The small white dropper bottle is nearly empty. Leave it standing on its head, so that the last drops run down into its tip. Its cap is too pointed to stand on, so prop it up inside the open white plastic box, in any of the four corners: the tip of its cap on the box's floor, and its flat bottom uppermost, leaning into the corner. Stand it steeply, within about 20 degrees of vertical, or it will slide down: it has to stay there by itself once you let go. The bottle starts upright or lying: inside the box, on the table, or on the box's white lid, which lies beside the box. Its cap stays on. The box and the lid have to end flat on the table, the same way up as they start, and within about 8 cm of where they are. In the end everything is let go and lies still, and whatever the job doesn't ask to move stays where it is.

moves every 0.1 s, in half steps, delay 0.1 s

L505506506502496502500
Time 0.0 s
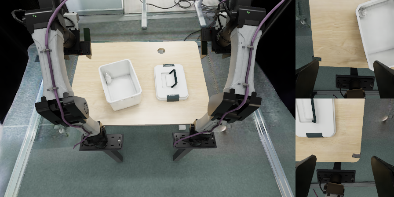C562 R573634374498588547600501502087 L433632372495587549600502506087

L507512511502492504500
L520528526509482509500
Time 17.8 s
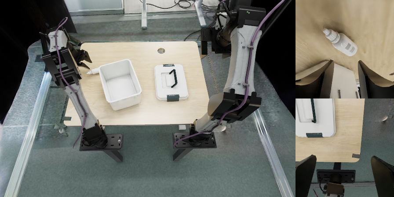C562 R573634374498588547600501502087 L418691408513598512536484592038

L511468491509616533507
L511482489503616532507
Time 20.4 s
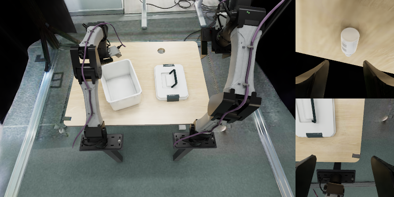C562 R573634374498588547600501502087 L429695410480598501537508408055

L501480508508500501500
L500484504
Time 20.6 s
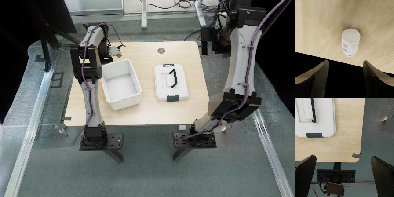C562 R573634374498588547600501502087 L429693411480598503537511408055

L500492500
hold
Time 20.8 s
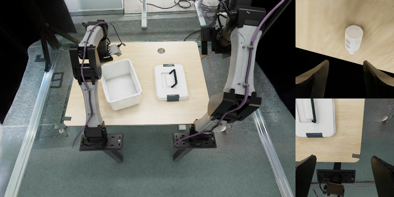C562 R573634374498588547600501502087 L429692412480598505537512408055

L500506496
L500506496
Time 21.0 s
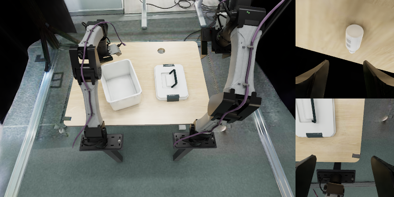C562 R573634374498588547600501502087 L429692412480598505537512408055

L500506498
L500506498
L500504498
L500506498
L500504498
L500504498
L500504498
L500504498
L500504498
L500504498
L502516496494500499505
L504526496492502499505
L505550492486502497505
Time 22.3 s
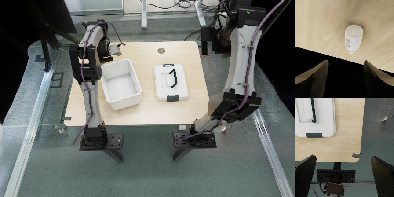C562 R573634374498588547600501502087 L429692412480598505537512408059

L505574490478502496500
L505584488476502496500
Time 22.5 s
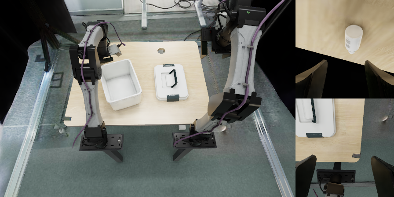C562 R573634374498588547600501502087 L429693411480598504537511408060

L503582490478500496500
L501556494486500497500
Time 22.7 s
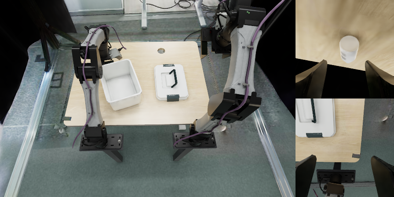C562 R573634374498588547600501502087 L429702410480598496537504407061

L502538500490500497500
L502524502494500497500
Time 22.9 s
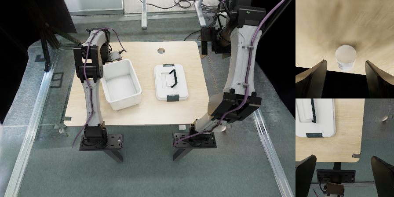C562 R573634374498588547600501502087 L429704409480598494537502407061

L502520502
L502516500
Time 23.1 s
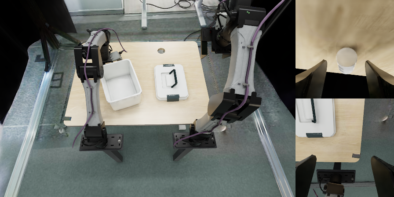C562 R573634374498588547600501502087 L429705410480598494537502407061

L502514500
L502514500
L502514500
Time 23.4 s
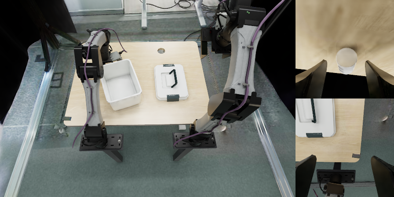C562 R573634374498588547600501502087 L429705410480598494537502407061

L502514498
L501510494
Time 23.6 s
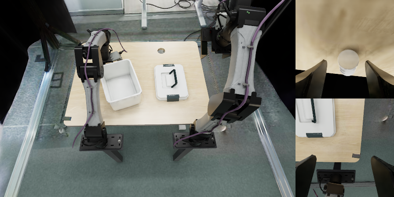C562 R573634374498588547600501502087 L429706410480598494537501407061

L499504494
L499500494
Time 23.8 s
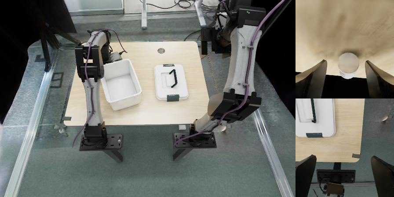C562 R573634374498588547600501502087 L429707410480598493537501407061

L499498494
L499500494
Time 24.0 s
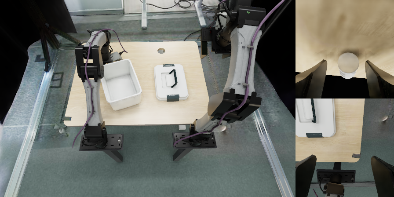C562 R573634374498588547600501502087 L429706410480598493537501407061

L500500496
hold
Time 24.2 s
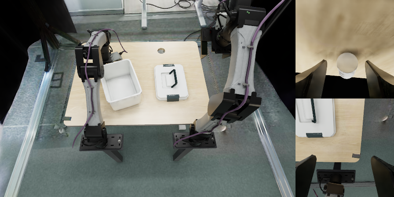C562 R573634374498588547600501502087 L429706410481598492537500407061

L500500498500502500460
L500500500500502500460
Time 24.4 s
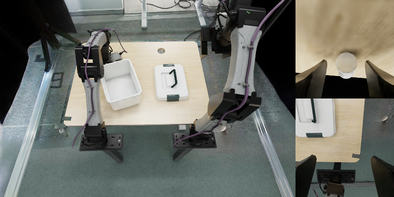C562 R573634374498588547600501502087 L429706410481598492536500407046

L500500500500500500474
L500500500500500500491
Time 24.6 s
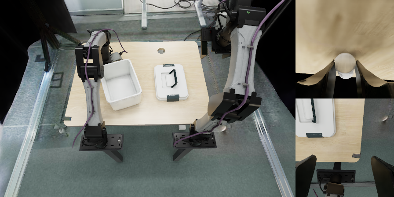C562 R573634374498588547600501502087 L429706410481598492536499407030

L500500500500500500491
L500500500500500500491
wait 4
L500488502504500500490
L502478504508500499490
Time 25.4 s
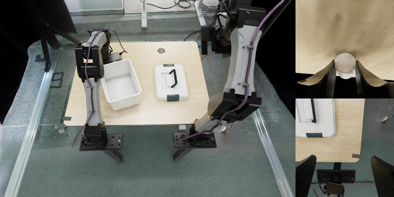C562 R573634374498588547600501502087 L429706410481598492536499407030

L511448509520498498490
L519420514532494497490
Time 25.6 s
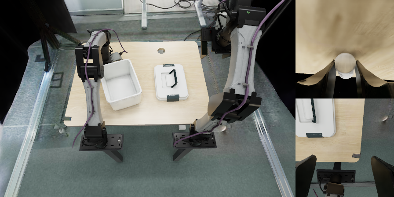C562 R573634374498588547600501502087 L429706409481598491536499407030

L526392524546492494490
L536372539560490493490
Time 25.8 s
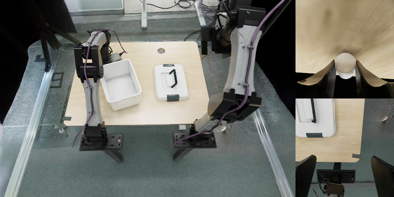C562 R573634374498588547600501502087 L430704407482598493536500407030

L546364542567488490490
L552368540569488488490
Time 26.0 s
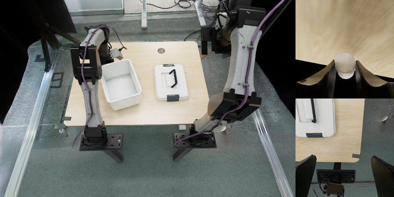C562 R573634374498588547600501502087 L432693409484598506538512408030

L559368531573486482490
L563364527578484477490
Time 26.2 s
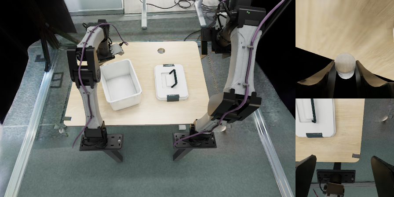C562 R573634374498588547600501502087 L436685409486597518540522411030

L568358518582484473490
L574352516586484468490
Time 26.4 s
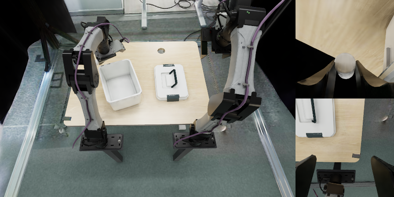C562 R573634374498588547600501502087 L440678406490595530544531416030

L579358507585486460490
L582366497584488454490
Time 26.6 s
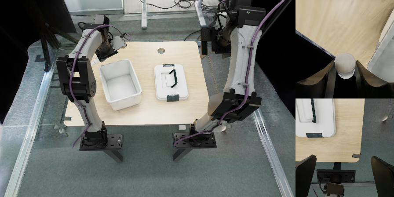C562 R573634374498588547600501502087 L444671405494591541547539421030

L587384484580488447490
L590392478579490441490
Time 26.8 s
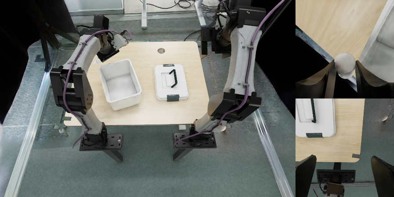C562 R573634374498588547600501502087 L450664399502583556554546430030

L594414476574492433490
L594428478574492429490
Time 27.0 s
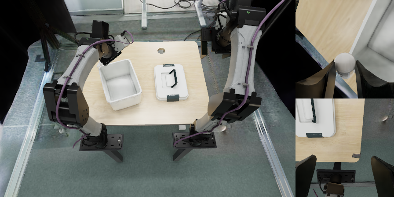C562 R573634374498588547600501502087 L454662395508577563560547435030

L590448492568492424490
L585458507565492420490
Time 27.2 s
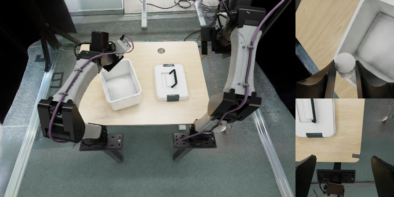C562 R573634374498588547600501502087 L461664387519567572569543442030

L573464530561490420490
L564466543559490423490
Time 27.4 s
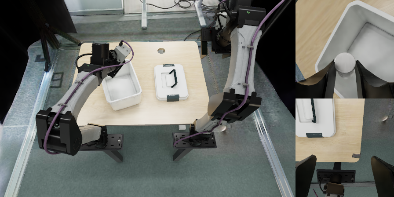C562 R573634374498588547600501502087 L464668386524561575575537446030

L553460556558490427490
L543456560558490431490
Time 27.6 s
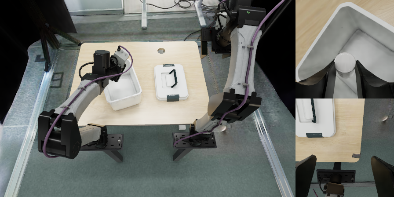C562 R573634374498588547600501502087 L468675385530552580584525451030

L534462563549488441490
L525474560542490448490
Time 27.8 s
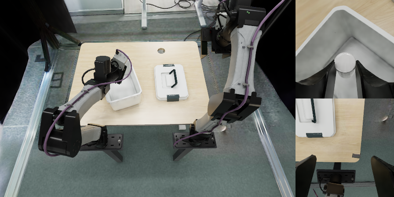C562 R573634374498588547600501502087 L471680387534546582587517454030

L517464555535492461490
L512452549534494471490
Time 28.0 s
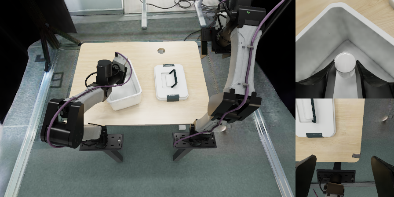C562 R573634374498588547600501502087 L471686389535544583590510457030

L512432543534496479490
L509428535535498483490
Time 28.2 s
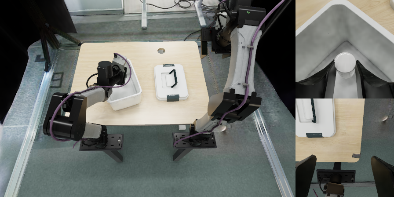C562 R573634374498588547600501502087 L472686391535542584590508458030

L507432530531498485490
L506436526529498487490
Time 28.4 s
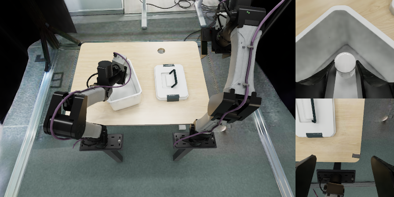C562 R573634374498588547600501502087 L472684391536540585591508458030

L504440524527498488490
L504442522527498490490
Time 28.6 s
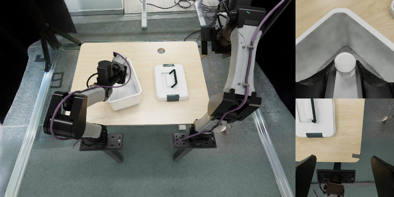C562 R573634374498588547600501502087 L472684392536539585591507459030

L504444522525498490490
L502450520523500492490
